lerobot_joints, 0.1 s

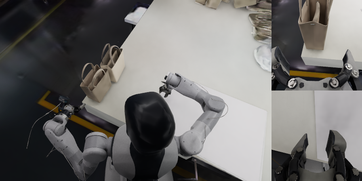R joints 0 -42 -15 -88 45 57 46, 469 -203 91, 8 19 -98, -42 -89 -20, 41. L joints 110 -73 -145 -118 18 -50 -65, 353 440 264, 88 -38 -28, -39 -92 2, 126. Camera -144 36 1285, 48 -1 -88, -4 -100 -1
{"right_j1.pos": 0.3, "right_j2.pos": -42.4, "right_j3.pos": -15.1, "right_j4.pos": -88.0, "right_j5.pos": 44.6, "right_j6.pos": 57.2, "right_j7.pos": 45.5, "right_grip.pos": 33, "left_j1.pos": 110.0, "left_j2.pos": -73.2, "left_j3.pos": -144.8, "left_j4.pos": -117.9, "left_j5.pos": 17.9, "left_j6.pos": -50.2, "left_j7.pos": -65.2, "left_grip.pos": 100}

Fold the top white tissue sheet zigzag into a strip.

{"right_j1.pos": 2.4, "right_j2.pos": -53.1, "right_j3.pos": -25.1, "right_j4.pos": -79.3, "right_j5.pos": 49.5, "right_j6.pos": 57.3, "right_j7.pos": 42.9, "right_grip.pos": 32, "left_j1.pos": 110.0, "left_j2.pos": -73.2, "left_j3.pos": -144.8, "left_j4.pos": -117.9, "left_j5.pos": 17.9, "left_j6.pos": -50.2, "left_j7.pos": -65.2, "left_grip.pos": 100}
